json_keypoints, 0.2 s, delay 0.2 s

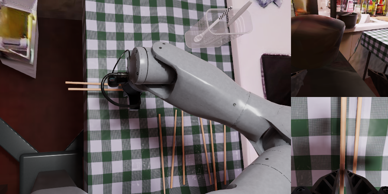R 296 -202 45, 0 0 -100, 100 -2 0, 5. L 244 398 178, 88 -37 -30, -38 -92 3, 83. Camera 150 14 857, 14 -32 -94, -6 -95 31
{"right": {"points": [295.8, -202.4, 165.1, 283.3, -201.6, 45.1, 307.8, -202.1, 45.0]}, "left": {"points": [139.1, 442.2, 214.7, 224.8, 350.2, 179.9, 263.9, 445.1, 176.6]}}

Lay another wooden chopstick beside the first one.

{"right": {"points": [302.4, -198.7, 150.3, 292.2, -198.2, 30.3, 312.2, -198.6, 30.3]}}
